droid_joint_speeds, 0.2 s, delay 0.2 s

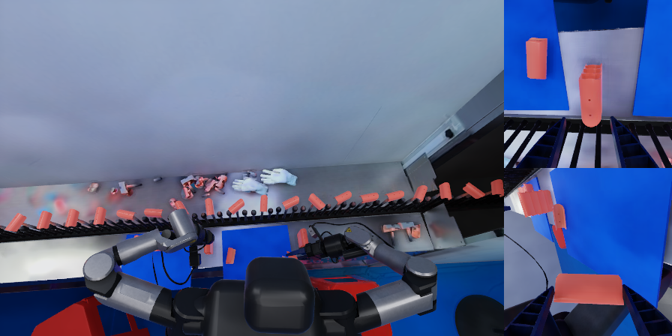R joints -49 -88 81 -110 25 -47 69, 205 -144 122, -15 82 -55, -6 -56 -82, 76. L joints -61 94 -63 -134 -92 -69 28, 260 254 146, 1 -8 -100, -8 99 -8, 49. Camera 58 26 1291, 45 2 -89, 2 -100 -1

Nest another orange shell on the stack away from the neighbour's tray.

[-0.01, 0.01, 0.01, 0.06, -0.04, -0.07, 0.07, 0.36, 0.00, 0.00, 0.00, 0.00, 0.00, 0.00, 0.00, 0.51]
